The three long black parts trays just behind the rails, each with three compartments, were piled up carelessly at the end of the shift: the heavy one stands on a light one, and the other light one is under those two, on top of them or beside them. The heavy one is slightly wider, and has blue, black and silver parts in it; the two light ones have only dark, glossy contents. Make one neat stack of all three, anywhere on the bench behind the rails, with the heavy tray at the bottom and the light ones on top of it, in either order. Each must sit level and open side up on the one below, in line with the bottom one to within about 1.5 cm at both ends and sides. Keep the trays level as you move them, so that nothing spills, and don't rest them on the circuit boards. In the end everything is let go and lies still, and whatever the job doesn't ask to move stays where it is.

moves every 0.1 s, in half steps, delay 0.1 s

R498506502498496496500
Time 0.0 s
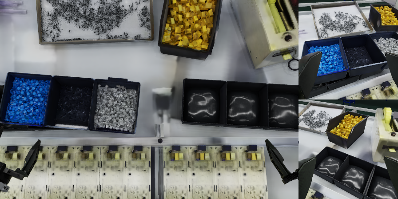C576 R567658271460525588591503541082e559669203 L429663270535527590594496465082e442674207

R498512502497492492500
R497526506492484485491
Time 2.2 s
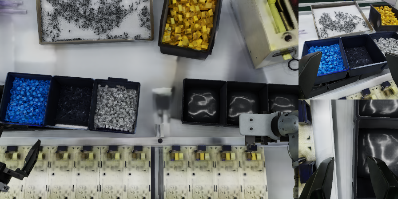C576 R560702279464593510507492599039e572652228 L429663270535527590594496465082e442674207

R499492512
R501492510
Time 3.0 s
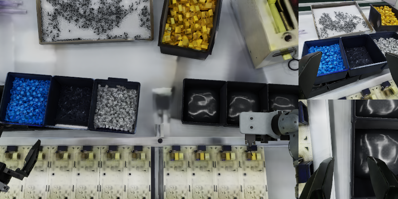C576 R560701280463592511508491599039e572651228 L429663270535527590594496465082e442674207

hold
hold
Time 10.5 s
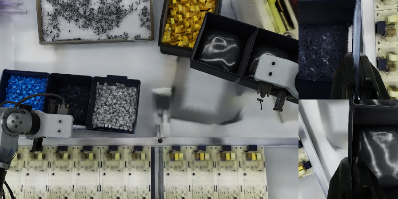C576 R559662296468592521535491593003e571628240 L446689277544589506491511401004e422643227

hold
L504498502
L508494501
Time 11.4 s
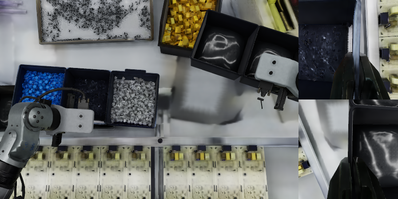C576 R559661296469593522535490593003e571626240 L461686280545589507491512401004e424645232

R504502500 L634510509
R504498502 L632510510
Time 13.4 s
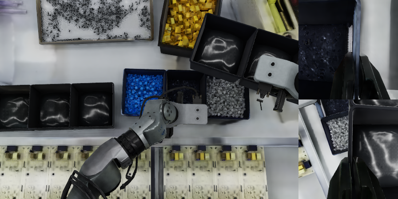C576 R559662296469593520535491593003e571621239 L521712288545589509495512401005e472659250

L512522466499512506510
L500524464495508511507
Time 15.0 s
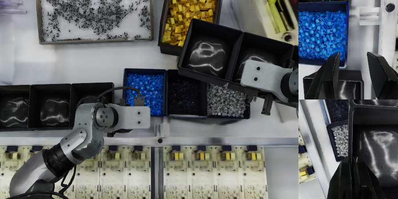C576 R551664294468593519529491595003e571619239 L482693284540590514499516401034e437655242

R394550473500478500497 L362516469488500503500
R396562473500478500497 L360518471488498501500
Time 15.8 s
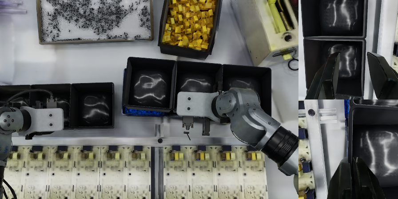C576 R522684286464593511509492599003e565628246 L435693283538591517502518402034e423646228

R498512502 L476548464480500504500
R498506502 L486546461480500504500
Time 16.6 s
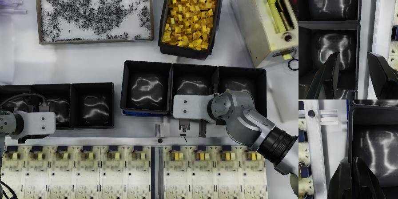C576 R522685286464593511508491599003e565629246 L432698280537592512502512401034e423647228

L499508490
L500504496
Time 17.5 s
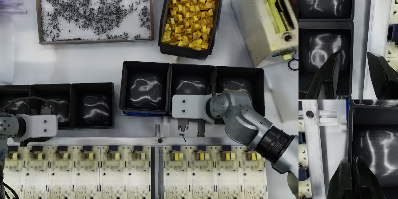C576 R521687287464593511507491599003e563631247 L432701278537592510503509400032e424649228

R496540517 L497546506500500500486
R500534514 L492536503500500502493
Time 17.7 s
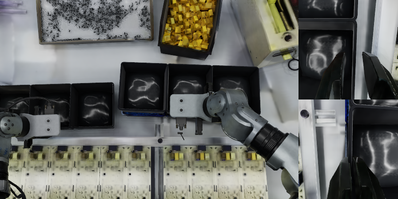C576 R520691288463592510505491599003e562633248 L433706279538592510503509400020e426651230

R503524508 L494518501500500502482
R502518504 L498508500500500502485
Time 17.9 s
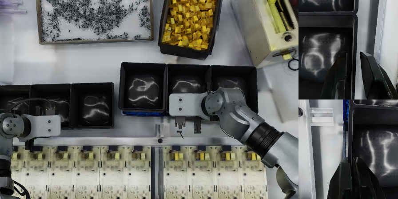C576 R520694290463592510505491599003e561635249 L432708280537592510503510401010e427652231

R504510502500498498514
R504510498500498498506
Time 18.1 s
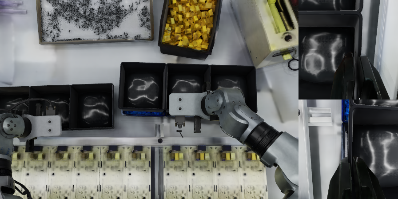C576 R519695290463592511504490599004e560635249 L432709279537592510503509400003e427652232

R505510493498500496517 L498494500
R505508493498502496512 L498490500
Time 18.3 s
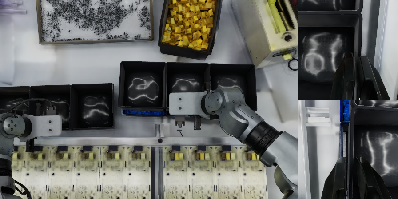C576 R519694291462592511504489599012e560636249 L432709279537592510503509400003e427652232

R507500493496502496512 L498468500
R505490489496500498505 L498448502
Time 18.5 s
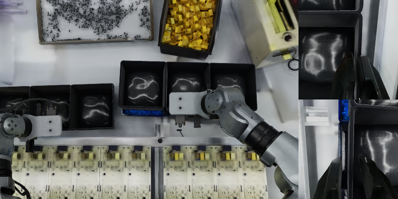C576 R520695291463592512504489599022e560635249 L432708279536593509502508400003e427652231

R510470485496502500509 L501418508
R514452484498502502507 L508398513506500495498
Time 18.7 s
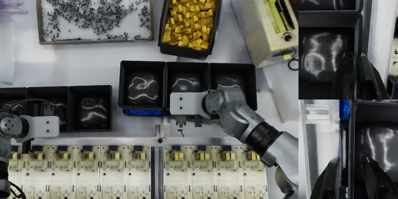C576 R521694291464593511504489599027e561635249 L431705278535593507502507400003e425650230

R538448476500504504508 L505384511506500497498
R557452466501504506505 L509378509506500495498
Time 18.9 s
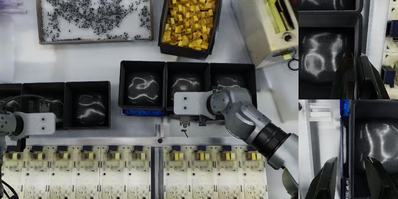C576 R523690290465593513506489599032e564632247 L431696278535593507502507400003e423646229

R587468454501508510500 L521384512506500495498
R599480447502506514500 L536394512506500495498e492442499
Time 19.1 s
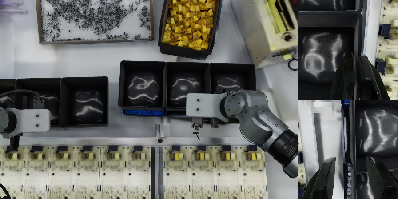C576 R531686287464592515509488599036e569629242 L431687278535593507502507400003e422642228

R610488443504508516500e557480401 L562418513506502495498e497454506
R609486448506506517500e540478409 L581442509
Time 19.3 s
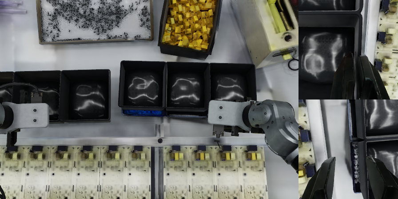C576 R542685282463591516514488598036e575627234 L434678280536593509502509400003e421637228

R600484459508506515500 L616476507
R591478472511506513500 L628484514
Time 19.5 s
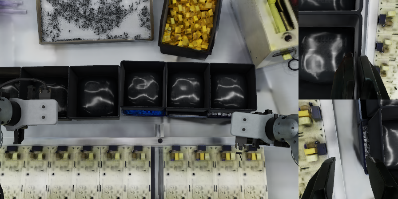C576 R552685276459590517516489598036e578625226 L442674281537593509501509400003e422635230

R566486479507504511500 L638494515500502500498
R548490483505504509500 L635496515
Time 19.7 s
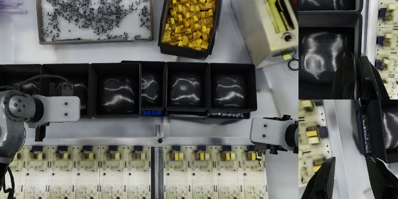C576 R560684274457588521518486597036e579623222 L455673282539592508500508400003e424637234

R525496489501504506500 L633498517
R515498492 L631500518502498504498e575496580
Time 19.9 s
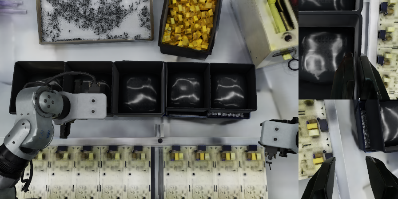C576 R563683273455586522518485597036e580623221 L468673283539592506498508400003e429639241

R508500495 L631500520502498504498e587490577
R508500495 L629502518
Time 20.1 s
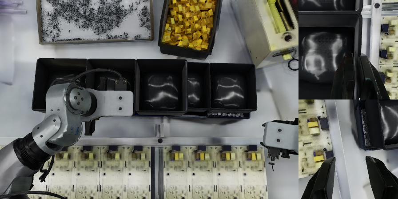C576 R563683273454586523519485597036e580623220 L480673285538592507498509400003e436639248

R506500495 L633502517
R506500495 L629496524504496504498
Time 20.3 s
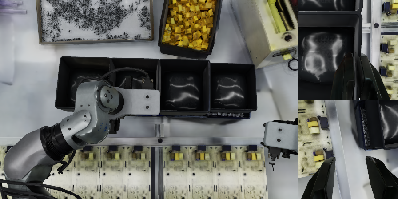C576 R563683273454586523519485597036e580623220 L493673285538592505496507400003e445639254

R504502496 L620496529506496503498
R504502496 L612500528506496501498
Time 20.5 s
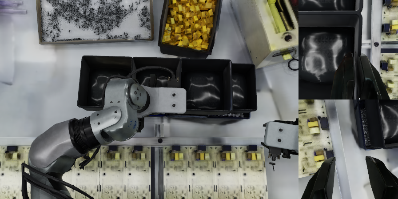C576 R564683273454586523520485597036e580622220 L505674286538592504496506400003e456639258

R504502498 L587504527506496501498
L569502525508498499498
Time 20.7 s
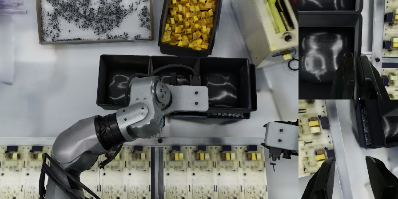C576 R564683273454586522520486597036e580622220 L515675287537593504496506400003e465638259

L539502522508498501498
L522500518508500499498
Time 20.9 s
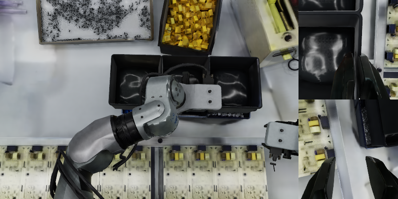C576 R564683273454586522521486597036e580622220 L520677288537593504497506400003e471638259

L510494515508500499498
L509488509508502499498
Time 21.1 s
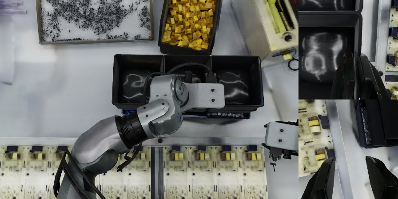C576 R564683273454586522521486597036e580622220 L521678289537593505498506400003e473639259

L509488505506504499498
L509486505508504499498
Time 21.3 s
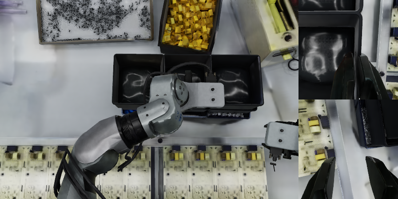C576 R564683273454586522521486597036e580622220 L521678289537593505498506400003e473639259

L509486505508504499498
L509486505508504499498
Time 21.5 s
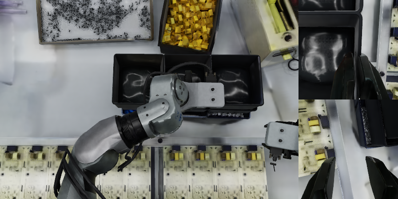C576 R564683273454586522521486597036e580622220 L521678289537593505498506400003e473639259

L507488505506502499498
L504492504
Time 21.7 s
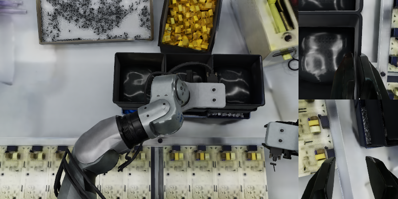C576 R564683273454586522521486597036e580622220 L521677289537593506497508400003e473638259

L502496502
hold
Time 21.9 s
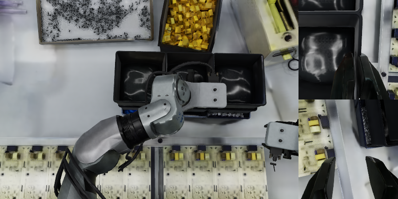C576 R564683273454586522521486597036e580622220 L522677289537593507497509400003e473638259

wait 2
L502502500
L502504500
L502510500
L502516500
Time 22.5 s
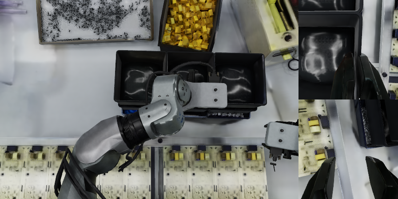C576 R564683273454586522521486597036e580622220 L522677290537593508497510401003e473638259

L502518500
L502516498
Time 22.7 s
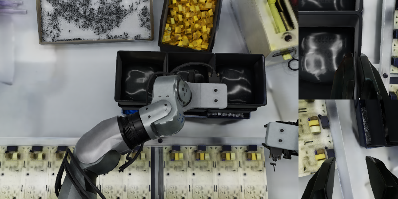C576 R564683273454586522521486597036e580622220 L522678290537593508496510401003e474639258

L502510498498500500514
L500508498498500500507
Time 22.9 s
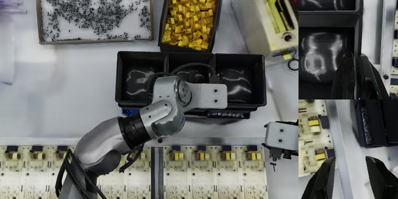C576 R564683273454586522521486597036e580622220 L523679290537593508497510401004e474639258

L500506496498500500518
L498506496496500500512
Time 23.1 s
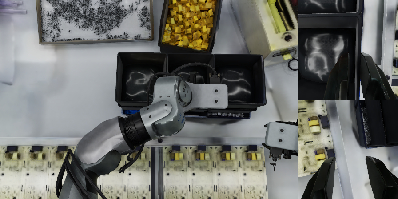C576 R564683273454586522521486597036e580622220 L523678290537592509496511401013e474639258

L497498494496500500512
L497490494
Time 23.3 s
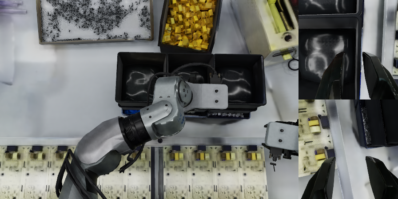C576 R564683273454586522521486597036e580622220 L523678290537592509496511401023e474639258

L491470491496498500509
L485458488496496498507
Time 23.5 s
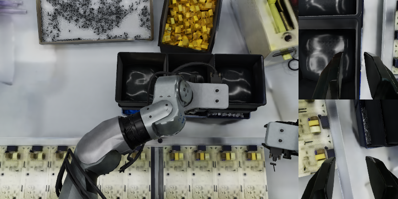C576 R564683273454586522521486597036e580622220 L523677290537592509495511401027e474638259

L460454480498494496509
L439458475497492494505
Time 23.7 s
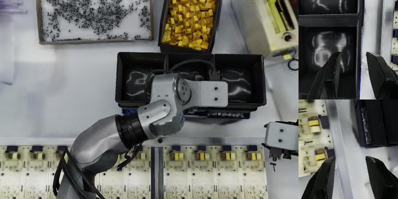C576 R564683273454586522521486597036e580622220 L521672290537592510497512401033e471636259

L408468470499490492500
L395482461499490490500
